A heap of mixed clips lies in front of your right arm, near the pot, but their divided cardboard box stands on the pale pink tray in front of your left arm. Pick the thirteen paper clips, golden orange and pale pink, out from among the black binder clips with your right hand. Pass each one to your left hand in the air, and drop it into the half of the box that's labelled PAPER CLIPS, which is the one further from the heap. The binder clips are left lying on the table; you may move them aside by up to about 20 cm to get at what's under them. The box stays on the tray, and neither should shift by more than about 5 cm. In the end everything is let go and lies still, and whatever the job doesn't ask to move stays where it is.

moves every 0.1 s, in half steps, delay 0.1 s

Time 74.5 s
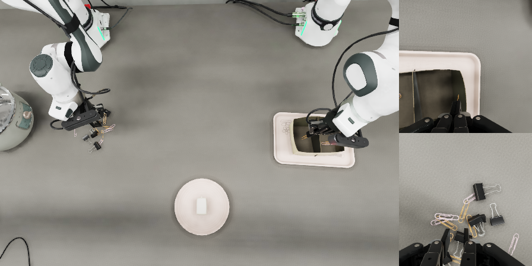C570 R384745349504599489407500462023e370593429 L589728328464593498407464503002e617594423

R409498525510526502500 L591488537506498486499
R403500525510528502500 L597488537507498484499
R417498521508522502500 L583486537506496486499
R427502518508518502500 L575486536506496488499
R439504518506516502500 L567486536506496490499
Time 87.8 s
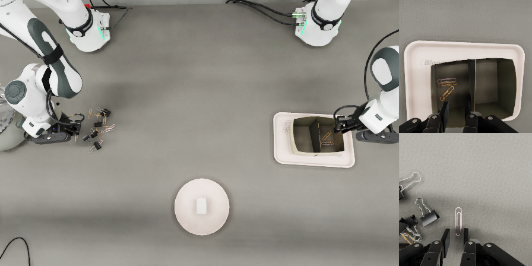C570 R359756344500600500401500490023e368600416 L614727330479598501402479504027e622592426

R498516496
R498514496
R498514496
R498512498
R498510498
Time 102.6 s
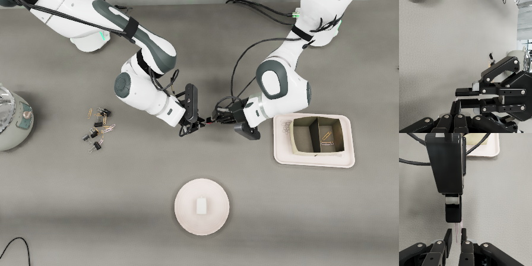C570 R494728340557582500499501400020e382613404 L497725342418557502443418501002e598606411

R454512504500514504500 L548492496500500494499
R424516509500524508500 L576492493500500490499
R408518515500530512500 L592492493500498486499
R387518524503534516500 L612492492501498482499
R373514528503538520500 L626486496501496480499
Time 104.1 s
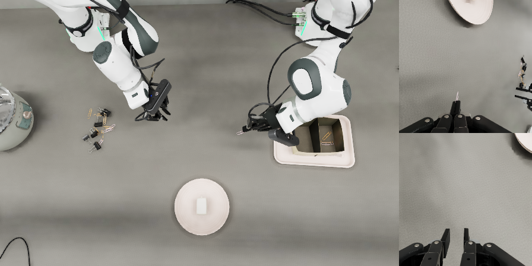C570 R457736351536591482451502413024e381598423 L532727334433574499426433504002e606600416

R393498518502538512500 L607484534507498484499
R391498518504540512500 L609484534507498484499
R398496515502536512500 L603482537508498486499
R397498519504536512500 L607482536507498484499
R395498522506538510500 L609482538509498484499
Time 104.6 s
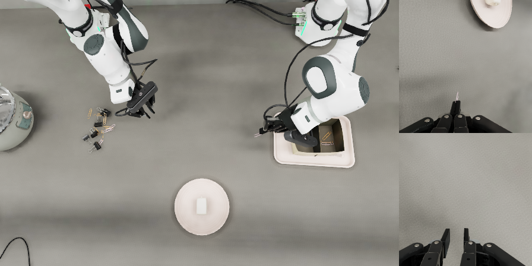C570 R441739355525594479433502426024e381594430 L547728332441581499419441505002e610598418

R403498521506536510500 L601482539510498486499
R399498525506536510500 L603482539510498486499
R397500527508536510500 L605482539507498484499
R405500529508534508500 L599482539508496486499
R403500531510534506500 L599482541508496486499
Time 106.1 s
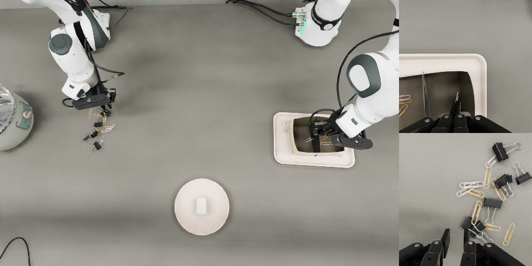C570 R393745368502600491402500481024e369589439 L593729327467594498406467507002e618594422

R407500527510534502500 L590484545508494486499
R431498522506526502500 L568482546508494492499
R443498520504522500500 L558482548508496494499
R451500518504520500500 L552484548508496494499
R451502518504520500500 L550484546508496494499
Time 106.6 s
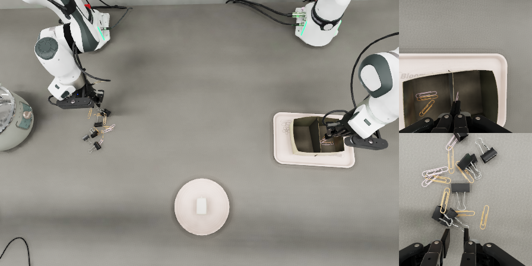C570 R381747371500600496400500497024e366589439 L604729326473596498404474506002e620594422

R452502516504520500500 L548484546508494494499
R458502513504518500500 L542484547508494494499
R464502511504516500500 L538482547508494496499
R466504509502516500500 L536482545508494496499
R468504509502516500500 L536482545508494496499
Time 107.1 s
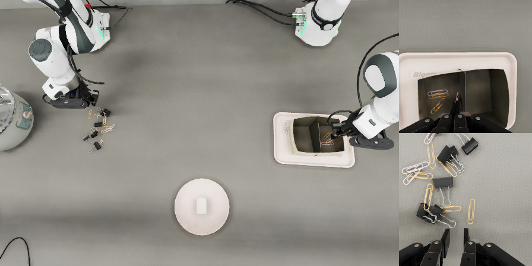C570 R376748373500600499400500504024e365589439 L609729326477597498403477507002e620594422

R466506509502514500500 L536482545508494496499
R468506509502514500500 L532482545508494496499
R472504507502512500500 L525482543508494498499
R476504505502508500500 L521482543506494500499
R480502503502506500500 L519482543506494500499
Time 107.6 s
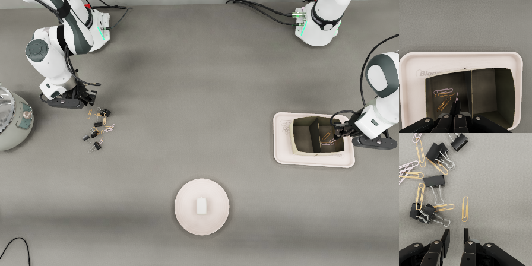C570 R373749374500600500400500509024e364589439 L612729326479598498402479506002e621594422

R480502503 L519482543506494500499
R480502503 L517482543506494500499
R480502501 L515482540506496500499
R482502501 L509482530
R488502500 L503484518
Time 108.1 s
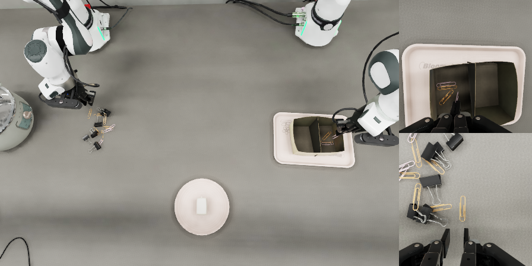C570 R372749374500600500401500511024e364589439 L614728329479598501402479504002e622593424

R494502500 L500490506
L498498500
L498504496
L500506494
L500506494
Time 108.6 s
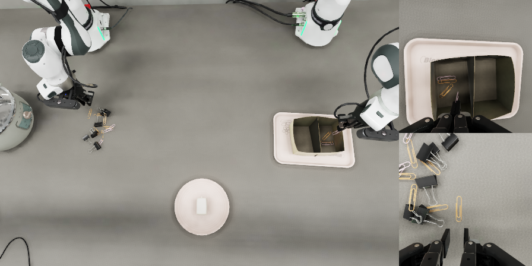C570 R371749375500600501401500512024e364589439 L614726332479598501402479503002e622592428

L500506494
L500506494
L500506492
L500506492
L500506492
L500506492
L500504492
L498504492
L498502494
L498500496
hold
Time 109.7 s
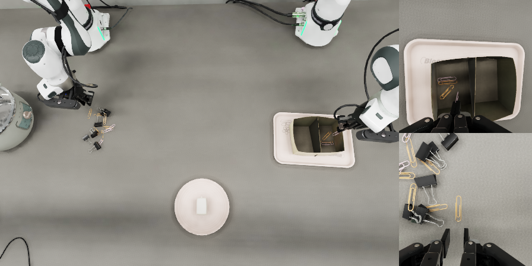C570 R371749375500600501401500511024e364589439 L615727331479598501402479503002e622592427

hold
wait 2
R500516486 L498518502
R499532472 L500536502500498500499
R499540472 L500552502498496500499
R497546476 L500564502
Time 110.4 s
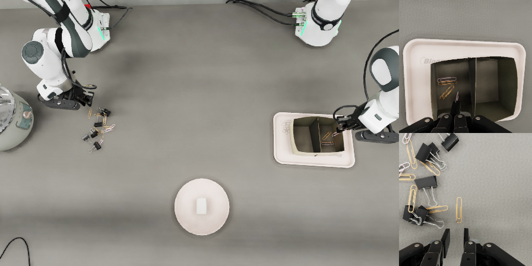C570 R371751374502600500401502512024e365590437 L615729331480598502402480503002e622593425

R495542482 L498564502498494502499
R494532488 L498558504498496502499
R494520488 L500542502
R496512488 L500532502496498504499
R496506490 L500524500494498504499
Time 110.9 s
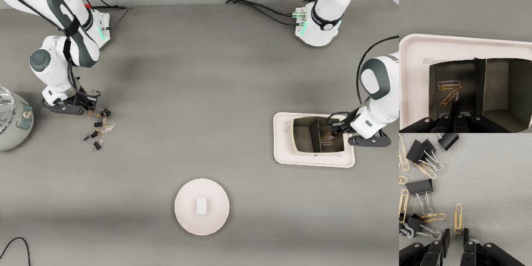C570 R371757372500600501401500511024e371593429 L615739332481598502402481500002e620596419

R498504490 L500522500494498504499
R498504490 L500516500496498504499
R498504490 L502518502496498504499
R498506490 L502520502496498504499
R498506492 L502518502496500504499
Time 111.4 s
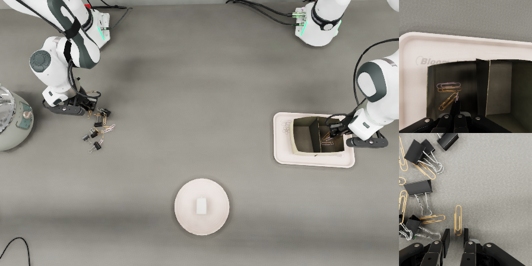C570 R371758372500600501401500511024e371594428 L614742331481598502402481499002e620597417

R498506492 L502516502496500504499
R498506492 L502514500496500504499
R498506490 L504510500494500504499
R498504490 L504506498494500504499
R496502490 L504504500494498504499
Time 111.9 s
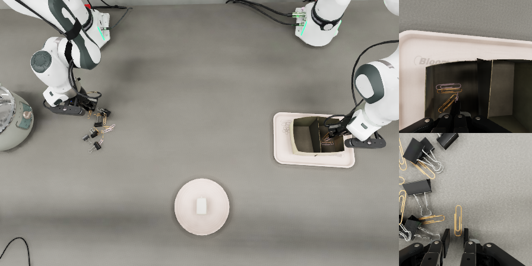C570 R371759372500600501401500511024e372594427 L614744332481598502402481499002e619598415

R496502490 L504502500496498504499
R496502492 L504502502
R498502492 L504504504
R498502496 L504502504
L502502504
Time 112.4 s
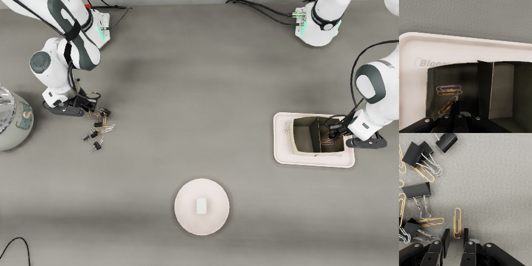C570 R371759371500600500401500511024e371594426 L615745331479598500402479499002e620598415

hold
hold
hold
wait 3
R500502500500500500486 L500498500500500500525
R500502500500500500486 L500498500500500500525
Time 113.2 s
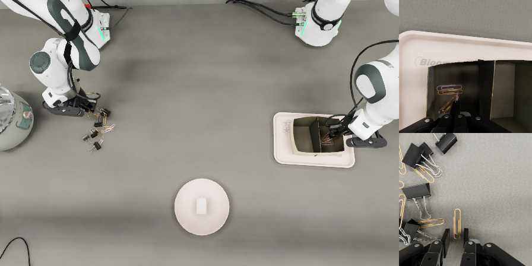C570 R371759371500600500401500511024e371594426 L615745332479598500402479499002e620598415

R500502500500500500487 L500498500500500500524
R502502502 L500498500500500500513
R502496504
R500496504
R500496504
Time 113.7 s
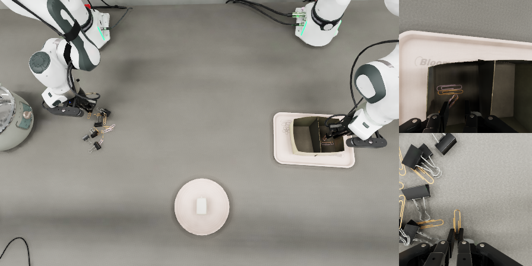C570 R370759371500600500401500511010e371594426 L615745332479598500402479499027e620598415

R500496504
R500496504
R500496504
R500496504
R500492504500500500491 L500484500
R500486504500500500491 L500468500
R502468504500500500491 L500440500
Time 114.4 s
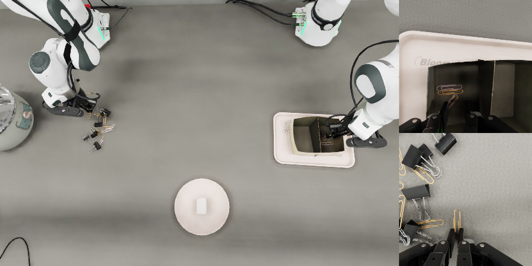C570 R370759371500600500401500512009e371594426 L615745331479598500402479499027e620598416

R502452504500500500492 L500416504
R506428504500502500492 L500398510
R512410506500504496492 L502390514
R514422510498504494492 L505418516
R514440514498504492492 L505450516
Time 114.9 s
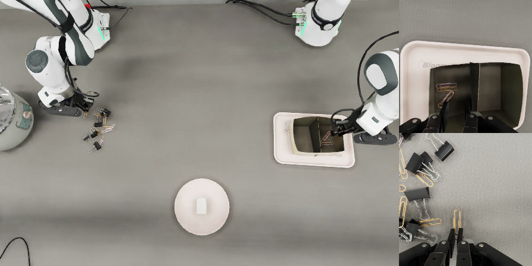C570 R369753369497600501401497510008e369592431 L614731330478597498403478500027e622594423

R513464518498502494492 L505482518506498496500
R509480518 L507500518506498496500
R506486514 L507506518508498496500
R506488512 L506504514506498496500
R506486508 L504500510506500496500
